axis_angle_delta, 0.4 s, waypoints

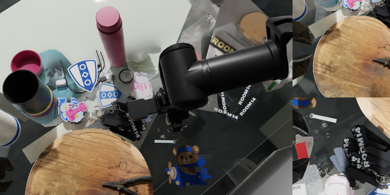R 307 -160 28, 2 0 -100, 90 -44 2, 48. L 427 292 150, -14 -22 -97, -84 55 -1, 23. Camera 183 33 976, 22 -17 -96, -61 -79 0

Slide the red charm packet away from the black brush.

right position: 0.7 1.0 -1.3; rotation: -0.01 0.13 -0.99 5.5; gripper: 3.5
left position: 0.0 0.0 0.0; rotation: 0.29 0.31 0.91 0.1; gripper: 2.4
